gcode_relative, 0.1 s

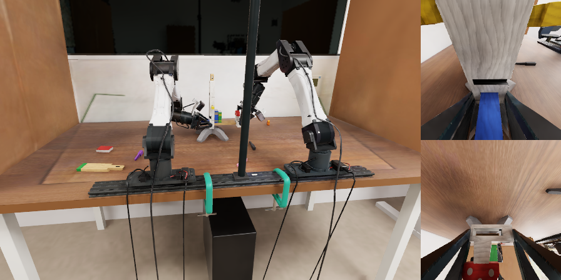R 428 -93 78, 0 47 -88, -100 1 0, 66. L 435 56 68, 0 -96 -27, -100 0 0, 44. Camera -597 174 378, 93 -11 -36, -12 -99 0

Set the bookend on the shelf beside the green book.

T1 G91 G1 X0.0 Y-0.2 Z-0.4 A0.0 B0.0 C0.0 S55.2
T2 G91 G1 X0.0 Y0.0 Z0.0 A0.0 B0.0 C0.0 S31.8
